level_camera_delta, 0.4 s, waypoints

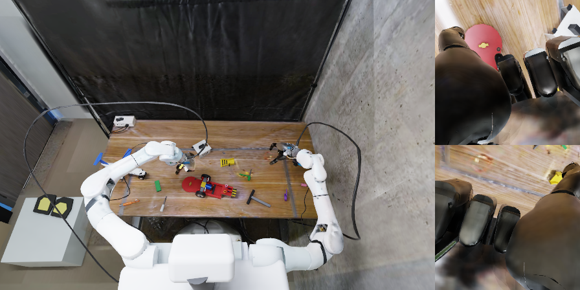R 336 1127 667, -34 94 -4, -14 -10 -99, 86, tips -39 -114 240, -37 -216 241, -7 -144 142, 13 -146 138, 32 -150 128. L -179 1181 599, -49 87 10, 78 39 49, 54, tips -38 137 234, -39 202 235, -12 152 144, 5 158 133, 24 162 123. Camera 1373, 2 83 55, 100 -2 0

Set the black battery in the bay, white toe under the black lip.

R500500500500500500502t500500500i500501500 L447479513500469481502t500500500i500500500m500500500
